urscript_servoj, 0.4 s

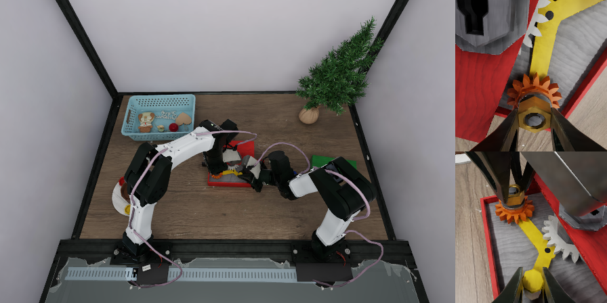R joints 29 99 27 37 -34 -21, 278 -41 49, 32 82 -47, 93 -37 0, 15. L joints -41 117 92 -65 0 29, 292 56 64, -1 2 -100, -93 -36 0, 24. Camera -168 -8 952, 52 2 -85, 0 -100 -2
servoj([0.5106, 1.7219, 0.4770, 0.6525, -0.5915, -0.3706]) # right
rq_move(214) # right
servoj([-0.7108, 2.0486, 1.6011, -1.1285, 0.0024, 0.5043]) # left
rq_move(190) # left

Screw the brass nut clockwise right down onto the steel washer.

servoj([0.5031, 1.7177, 0.4901, 0.6158, -0.5924, -0.3769]) # right
rq_move(225) # right
servoj([-0.7101, 2.0361, 1.5728, -1.1010, 0.0156, 0.5317]) # left
rq_move(198) # left
